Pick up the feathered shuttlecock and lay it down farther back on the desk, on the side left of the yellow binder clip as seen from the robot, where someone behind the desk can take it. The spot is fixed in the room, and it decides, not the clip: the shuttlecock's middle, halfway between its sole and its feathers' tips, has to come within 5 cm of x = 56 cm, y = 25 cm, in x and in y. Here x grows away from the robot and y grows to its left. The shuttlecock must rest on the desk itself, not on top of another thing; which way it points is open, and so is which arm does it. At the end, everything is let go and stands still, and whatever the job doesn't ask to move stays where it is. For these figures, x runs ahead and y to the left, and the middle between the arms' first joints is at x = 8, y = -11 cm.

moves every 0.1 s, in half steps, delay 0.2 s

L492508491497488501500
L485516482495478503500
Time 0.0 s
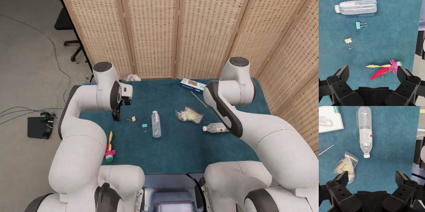C557 R571708374502600500505500400085e575624256 L445709371499600500502500400085e449624253

L472528470492462506500
L463540459489452507500
L457546450487446508500
L454548447486444510500
L454548447486444510500
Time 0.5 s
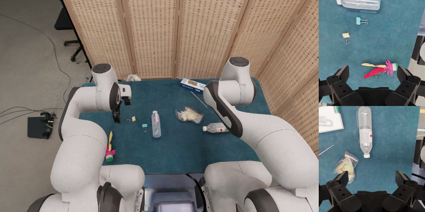C557 R571708374502600500505500400085e575624256 L442712369499600498520498402085e451624253

L456548448486444510500
L456550448486444510500
L455550450486444510500
L457552450484444510500
L457554452484444512500
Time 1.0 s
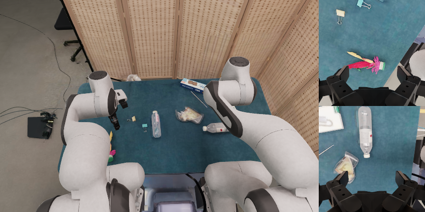C557 R571708374502600500505500400085e575624256 L435720361498599490552492415085e456624254

L458556455484444512500
L458558459484444512500
L460560462484444510500
L459564466484444510500
L460566468484444510500
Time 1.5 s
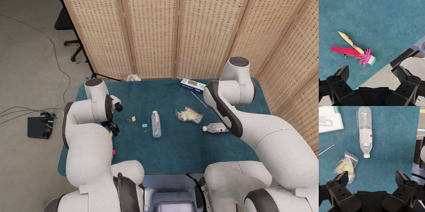C557 R571708374502600500505500400085e575624256 L429727353498598481579490439085e460624256

L460568468484444510500
L462570469484444510500
L463572471484444510500
L465572472484444510500
L467572473484444510500
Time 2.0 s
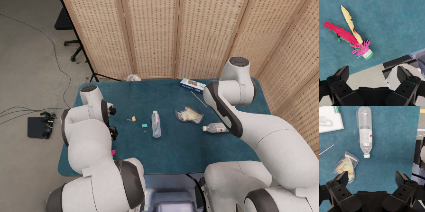C557 R571708374502600500505500400085e575624256 L424737347503596474595490472085e461621264

L469574473484444510500
L471576474485444508500
L474574475485448508500
L478568478486454506500
L481558481488462505500
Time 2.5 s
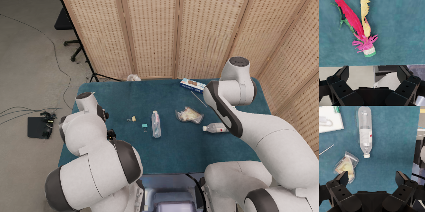C557 R571708374502600500505500400085e575624256 L419748343508595469600494507085e458618275

L487544487491474503500
L488536492492478504500
L489532494494480504500
L489530494494480504500
L489532494494480504500
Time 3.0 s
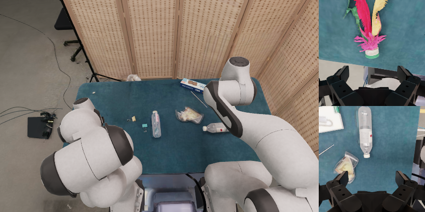C557 R571708374502600500505500400085e575624256 L417755340513593466596496528085e454617284

L490534493493482502500
L490534493493482502500
L491530495493484502500
L490524497496488501500
L492518499497494501500
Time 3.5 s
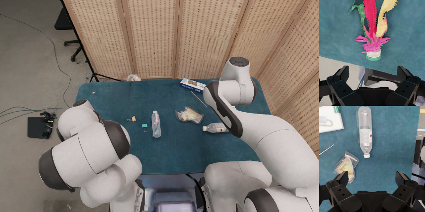C557 R571708374502600500505500400085e575624256 L416758339515593465593499538085e452616287

L491514501
L493512502
L494512500
L494512500
L496510501
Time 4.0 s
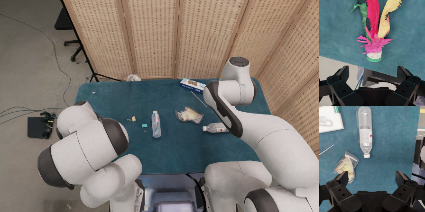C557 R571708374502600500505500400085e575624256 L416760339516592465592499540085e450616289

L496506501
hold
hold
hold
hold
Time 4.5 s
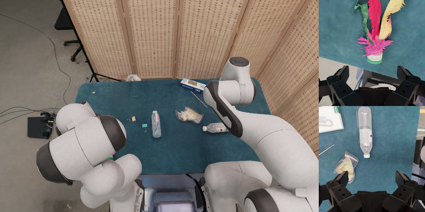C557 R571708374502600500505500400085e575624256 L415761339517592465591500541085e449616292

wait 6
L509522492500504500500
L518546485500510500500
L524574476500514500500
L529594467498516499500
L526582471497514497500
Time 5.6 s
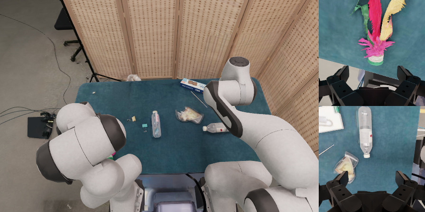C557 R571708374502600500505500400085e575624256 L415763338514593465592501539085e448617293

L523572476497508497500
L516562482
L511548487
L509540486
L506528489499498497460
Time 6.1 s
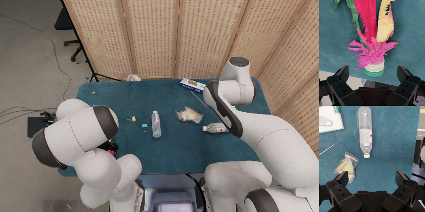C557 R571708374502600500505500400085e575624256 L419776334511592463595501532085e442618302

L503518490499498497460
L502512492499498497460
L499510496501498498460
L499508496501498498460
L499508496501500498460
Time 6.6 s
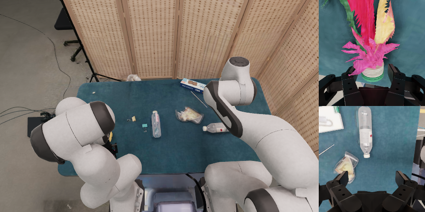C557 R571708374502600500505500400085e575624256 L420779333512592463595501532049e439619305

L500508494501500498467
L502508494501500498470
L502508494501500498470
L502506494499500497470
L502504494
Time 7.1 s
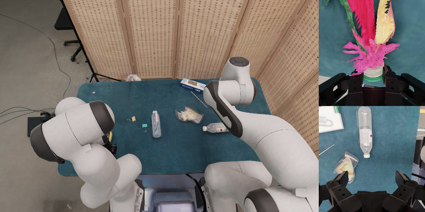C557 R571708374502600500505500400085e575624256 L419779333512592463595501532030e438619306

L501504496
L501502496
L501502496
L503480499
L502456501
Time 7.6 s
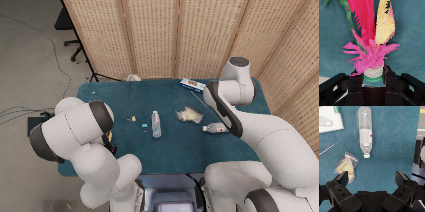C557 R571708374502600500505500400085e575624256 L419780333512592464595500533030e438619306

L503418524
L503384549
L503392556
L507414551507500504490
L513442531508500502490
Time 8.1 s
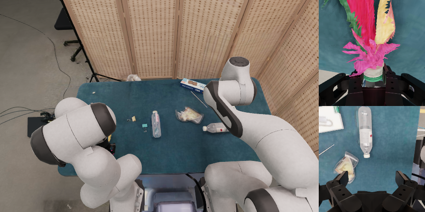C557 R571708374502600500505500400085e575624256 L418774334514591460595500533030e440618303

L520462517
L522470511
L522472511
L515472511
L507476511
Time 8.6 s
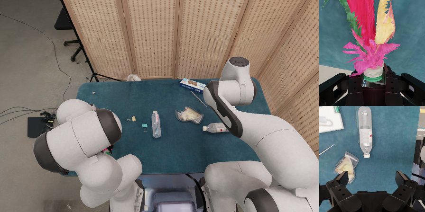C557 R571708374502600500505500400085e575624256 L418768337513591461595500532030e445617297

L502482507
L499488502
hold
hold
L501506498
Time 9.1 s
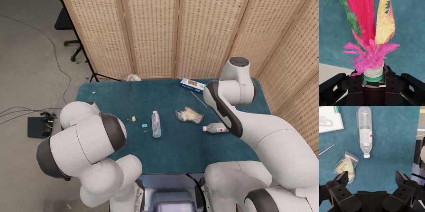C557 R571708374502600500505500400085e575624256 L420764339513592463595500532030e448617293

L499506502
L497506503
L497504503
L497504503
L497504503
L497504503
L497504503
L498498533500506500490
L497494562500512500490
L498492590500516500490
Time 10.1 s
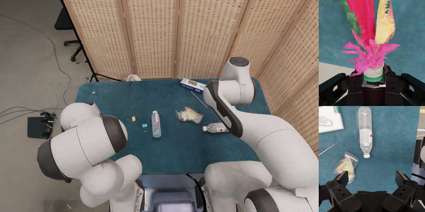C557 R571708374502600500505500400085e575624256 L420764338513592463595500532030e449617293

L502492606498518499490
L503496602494518498490
L504502600492518499490
L500508599492518499490
L497512596491520501490
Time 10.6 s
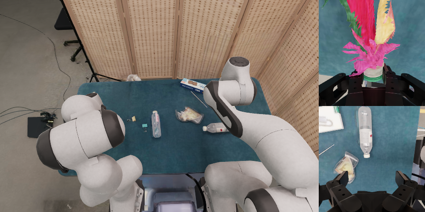C557 R571708374502600500505500400085e575624256 L420762354509593465597499523030e446617299

L493520594491520501490
L491528594492520504490
L490532589492520504490
L490544577492516506490
L490548564492510506490
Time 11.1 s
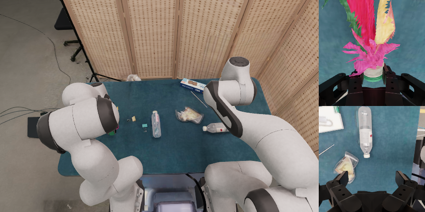C557 R571708374502600500505500400085e575624256 L421764371507593464599497513030e439621312

L488550549494506506490
L487544540494504506490
L486536536498502508490
L486526529499502510490
L486522523499502510490
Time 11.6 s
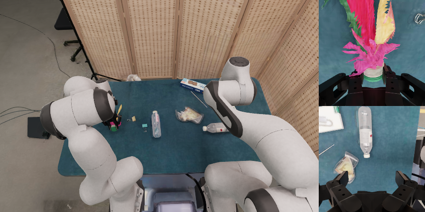C557 R571708374502600500505500400085e575624256 L421772381507592461600496507030e434627325

L488520517499502510490
L487520515499500510490
L485522514501500511490
L485522514501500511490
L486520512501502511490
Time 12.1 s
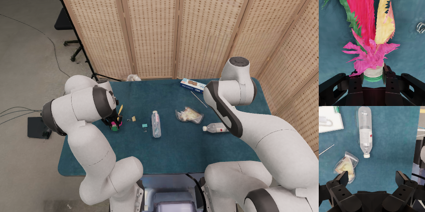C557 R571708374502600500505500400085e575624256 L421776383507592461600496507030e431630329

L486514512499502510490
L486508512499502510490
L486504512501502511490
L484504510501502511490
L484504510501500511490
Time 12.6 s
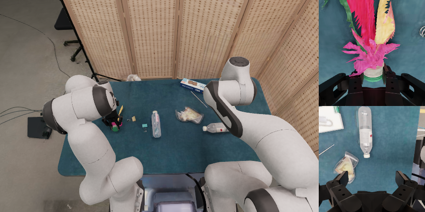C557 R571708374502600500505500400085e575624256 L421779383507592461600496507030e431631331

L489504509499500508490
L494504506
L497504503
hold
hold
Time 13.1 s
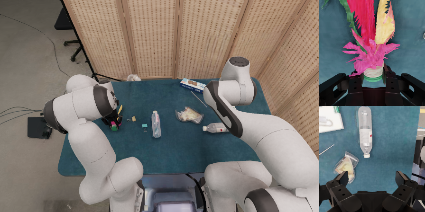C557 R571708374502600500505500400085e575624256 L420779385502592461600500507030e431631331

hold
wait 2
L499500497500500500536
L499500497500500500536
L499500497500500500536
L500500500500500500528
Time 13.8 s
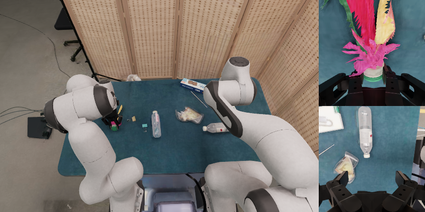C557 R571708374502600500505500400085e575624256 L420779385502592461600500507034e431632332

L501496503501500498515
L501494503
L501494503
L502494501
L503494499
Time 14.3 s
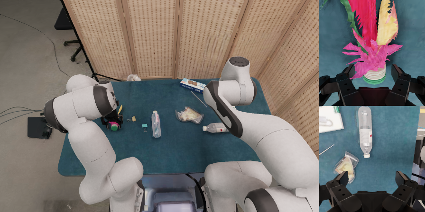C557 R571708374502600500505500400085e575624256 L419780384502592460600500507066e431632332

L503496499
L503496499
L503496499
L503496499
L503476503
L503458505
L503422511
L501390515
L503368518
L505358518
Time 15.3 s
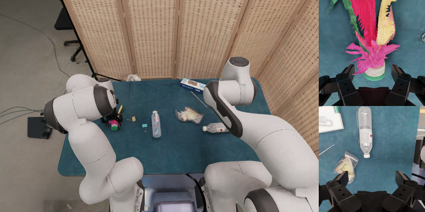C557 R571708374502600500505500400085e575624256 L419775386502592461600501506066e432630330

L506396508
L508438501
L511476493
L512498489
L513504487497498495500
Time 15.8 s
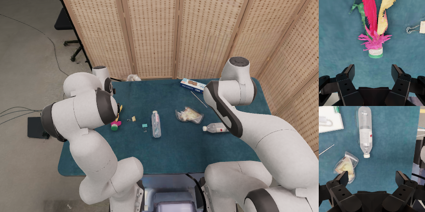C557 R571708374502600500505500400085e575624256 L418756391500593462600502506066e437624321

L512504489497498495500
L509504490
L506502494
L503500497
hold
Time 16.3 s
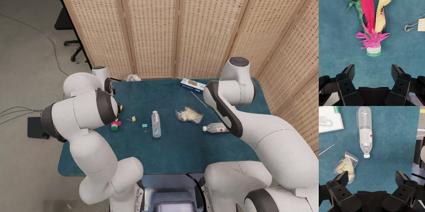C557 R571708374502600500505500400085e575624256 L419756389502592461600500507066e437624321

hold
hold
hold
hold
hold
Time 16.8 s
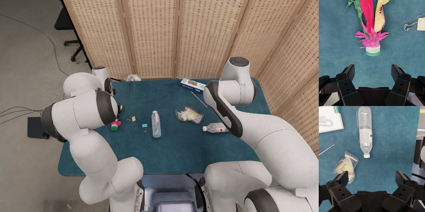C557 R571708374502600500505500400085e575624256 L419756389503592461600500507066e437624321

hold
hold
hold
hold
hold
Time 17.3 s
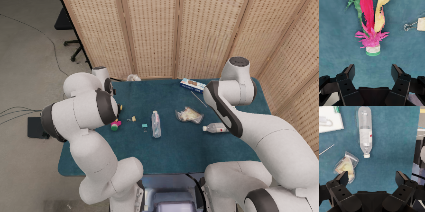C557 R571708374502600500505500400085e575624256 L419756389503592461600500507066e437624321

hold
hold
hold
hold
hold
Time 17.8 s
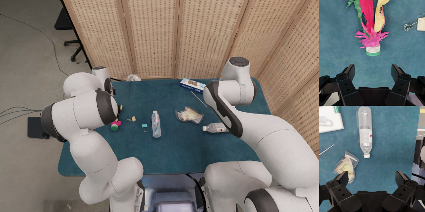C557 R571708374502600500505500400085e575624256 L419756389503592461600500507066e437624321

done
